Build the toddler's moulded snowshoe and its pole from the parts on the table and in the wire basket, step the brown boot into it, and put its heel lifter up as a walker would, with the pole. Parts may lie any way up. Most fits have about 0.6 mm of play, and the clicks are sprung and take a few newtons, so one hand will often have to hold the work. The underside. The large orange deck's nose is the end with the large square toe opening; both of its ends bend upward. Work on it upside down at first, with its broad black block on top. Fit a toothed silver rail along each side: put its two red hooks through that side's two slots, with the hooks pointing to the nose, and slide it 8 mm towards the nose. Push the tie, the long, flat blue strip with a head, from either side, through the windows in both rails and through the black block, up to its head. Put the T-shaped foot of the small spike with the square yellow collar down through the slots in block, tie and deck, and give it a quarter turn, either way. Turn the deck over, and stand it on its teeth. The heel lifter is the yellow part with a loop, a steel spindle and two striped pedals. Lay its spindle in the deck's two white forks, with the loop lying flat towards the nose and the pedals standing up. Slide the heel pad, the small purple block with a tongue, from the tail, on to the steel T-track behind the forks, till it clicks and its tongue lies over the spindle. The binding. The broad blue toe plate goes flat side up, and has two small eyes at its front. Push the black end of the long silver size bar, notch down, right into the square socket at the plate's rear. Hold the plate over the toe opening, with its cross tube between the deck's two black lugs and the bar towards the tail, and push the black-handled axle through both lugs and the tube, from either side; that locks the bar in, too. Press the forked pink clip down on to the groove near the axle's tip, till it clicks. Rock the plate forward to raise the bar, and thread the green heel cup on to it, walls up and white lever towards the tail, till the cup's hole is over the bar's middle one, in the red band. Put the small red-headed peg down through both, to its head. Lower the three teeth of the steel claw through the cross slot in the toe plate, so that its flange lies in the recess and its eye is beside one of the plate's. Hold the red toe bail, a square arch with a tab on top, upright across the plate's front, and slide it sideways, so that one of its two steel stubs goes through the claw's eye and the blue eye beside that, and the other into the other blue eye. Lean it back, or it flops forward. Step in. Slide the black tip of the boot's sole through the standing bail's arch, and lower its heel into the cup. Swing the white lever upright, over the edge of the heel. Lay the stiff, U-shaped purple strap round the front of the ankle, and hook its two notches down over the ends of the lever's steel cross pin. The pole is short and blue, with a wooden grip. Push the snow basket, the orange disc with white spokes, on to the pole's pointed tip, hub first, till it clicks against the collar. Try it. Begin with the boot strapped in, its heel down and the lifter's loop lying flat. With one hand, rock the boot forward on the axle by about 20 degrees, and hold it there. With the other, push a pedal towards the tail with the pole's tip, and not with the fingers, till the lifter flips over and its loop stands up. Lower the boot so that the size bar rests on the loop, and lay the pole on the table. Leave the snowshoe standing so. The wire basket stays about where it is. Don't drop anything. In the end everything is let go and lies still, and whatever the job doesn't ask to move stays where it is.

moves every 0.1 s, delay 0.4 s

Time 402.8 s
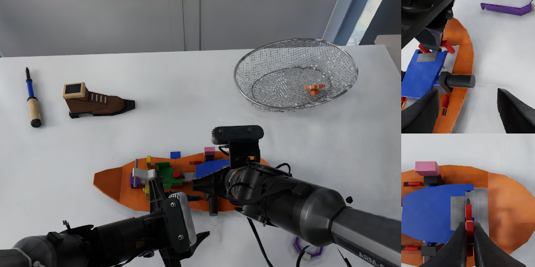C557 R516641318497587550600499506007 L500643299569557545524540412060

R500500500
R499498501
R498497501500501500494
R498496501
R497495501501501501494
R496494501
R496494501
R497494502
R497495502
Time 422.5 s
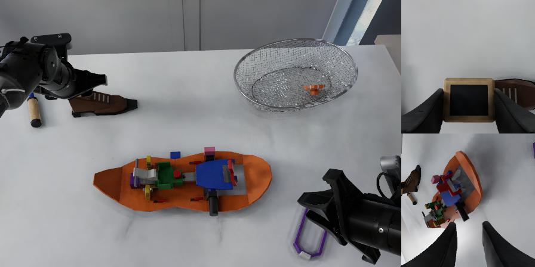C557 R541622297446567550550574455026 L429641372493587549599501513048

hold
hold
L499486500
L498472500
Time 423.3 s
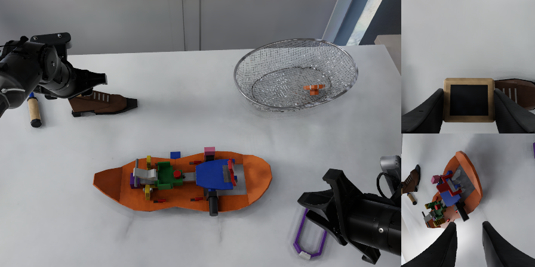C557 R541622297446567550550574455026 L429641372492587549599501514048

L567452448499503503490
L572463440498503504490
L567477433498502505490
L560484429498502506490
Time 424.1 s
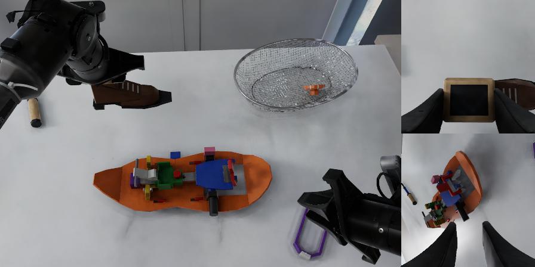C557 R541622297446567550550574455026 L456611352489587548599506511048

L532523458502503505490
L527525481503502502490
L516516497
L506509501
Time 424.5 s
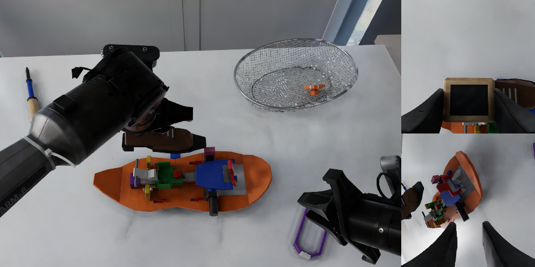C557 R541622297446567550550574455026 L475614328483587547599515506048

L501503500
hold
hold
hold
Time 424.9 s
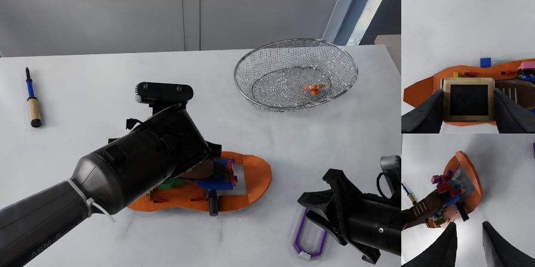C557 R541622297446567550550574455026 L483620321482585549598518505048

hold
hold
hold
hold
hold
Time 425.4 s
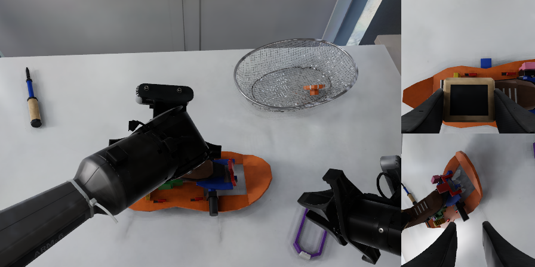C557 R541622297446567550550574455026 L483621321482585549598518505048

L503500498500500499490
L505501496
L505502497
L505504498499499499490
L506504499
L508504499499499498490
L508503499
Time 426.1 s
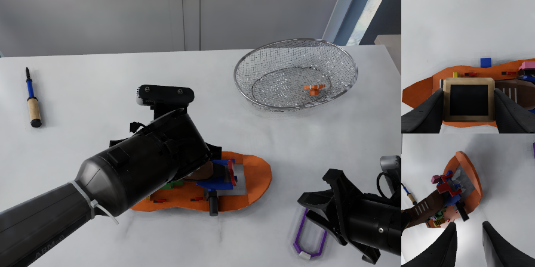C557 R541622297446567550550574455026 L483621320482585550598518505048

L509502499
L510502499
L509502499
L509502499
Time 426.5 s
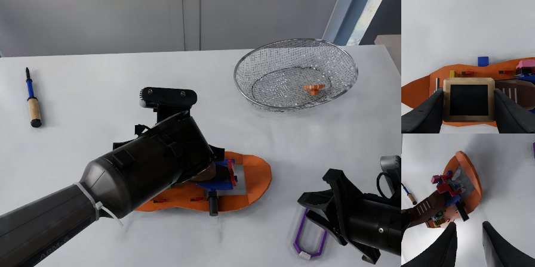C557 R541622297446567550550574455026 L484622320482585549598518505048

L510502499
L508502499
L507503498499499498490
L506503498
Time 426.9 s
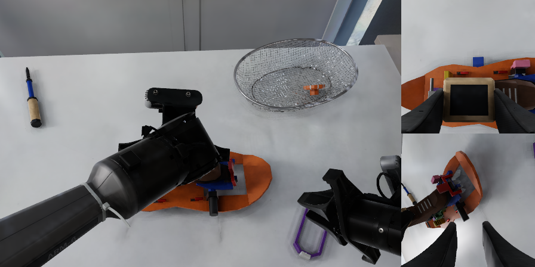C557 R541622297446567550550574455026 L487622320483585550598517505048

L506503498
L507503499499499498490
L506502499
L505502499
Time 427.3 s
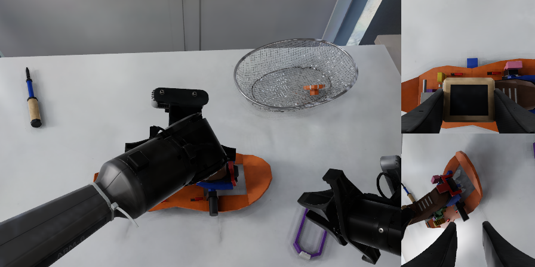C557 R541622297446567550550574455026 L489622321484585550599516504048

L504501499
L504501499
L504501499
L504501500
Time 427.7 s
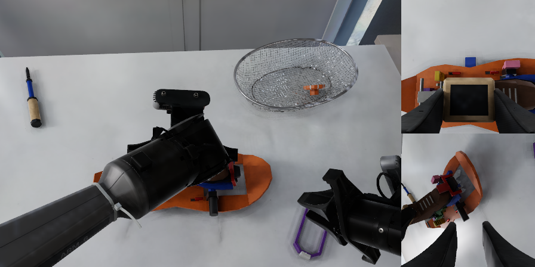C557 R541622297446567550550574455026 L490623320484585550599515505048

L503501500
hold
hold
hold
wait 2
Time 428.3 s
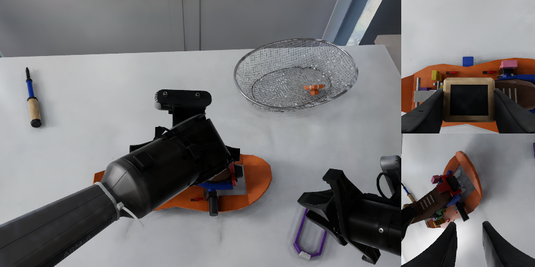C557 R541622297446567550550574455026 L491623320485585550599514505048

hold
L498502499500500498490
L496503499500499497490
L495505499500498495490
L494505499500498495490
L493505499500499495490
L493505500500499496490
L493507500500499496490
L493509500499499496490
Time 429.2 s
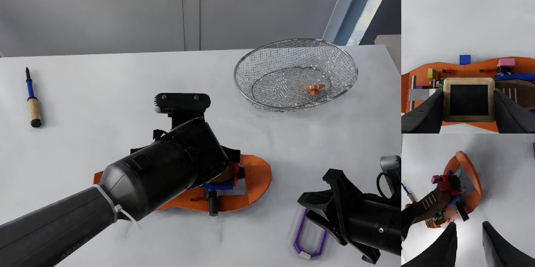C557 R541622297446567550550574455026 L491624320488586550599510506048

L493510500499499495490
L500500500500500500490
L500500500500500500490
hold
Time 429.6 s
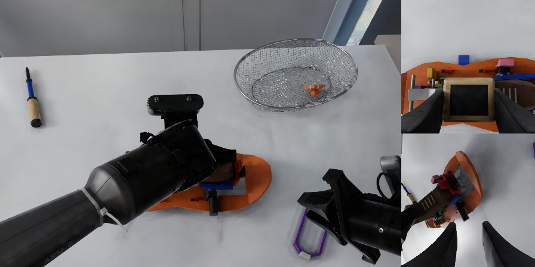C557 R541622297446567550550574455026 L491624320492586551600506506048

L499502500
L499502500
L499501500499499501490
L500501499498498504490
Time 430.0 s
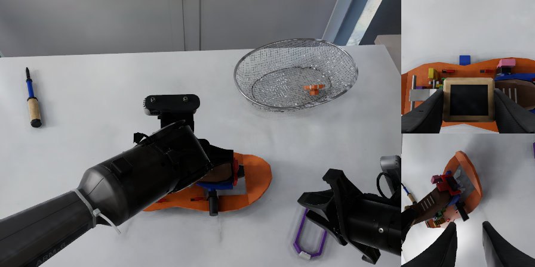C557 R541622297446567550550574455026 L490624320493586551600505505048

L499501499498498503490
L496501500
L495501500
L496501499
L497501499
L497501499
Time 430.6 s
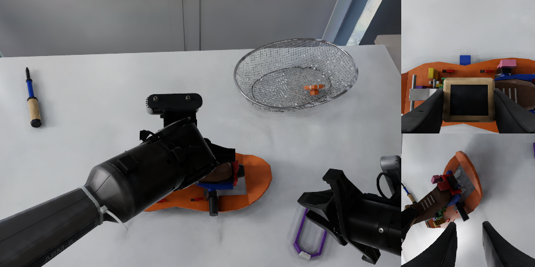C557 R541622297446567550550574455026 L490624320491586550600507506048

L497501498
L497500499
L497501499
L497501499
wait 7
L500499499500500502490
L502499499500500503490
L500499500
L500498502
L501497502
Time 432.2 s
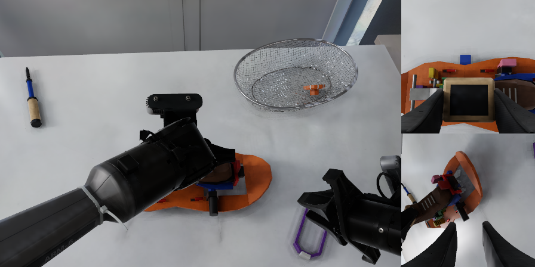C557 R541622297446567550550574455026 L490624320491586550600507506048

L502498502
L503498501
L503498501
L502498501
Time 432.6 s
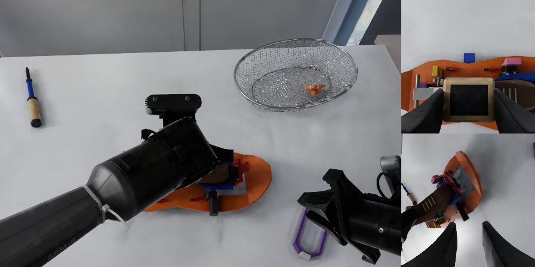C557 R541622297446567550550574455026 L489625319488586549599509507048

L502498502
L502498502
L501498502
L501498501
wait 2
L502500500
L503501499
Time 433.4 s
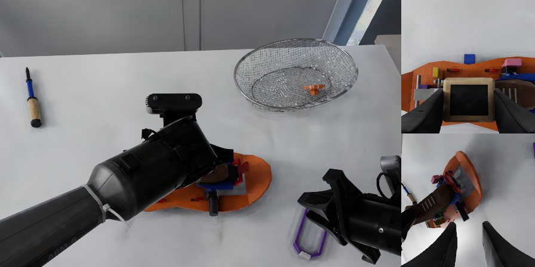C557 R541622297446567550550574455026 L489625320488586549599510507048

L502501498501499499490
L502502497
L500503497500499498490
L498505498500499497490
L498505498500499496490
L498505498500500496490
L499505498500500496490
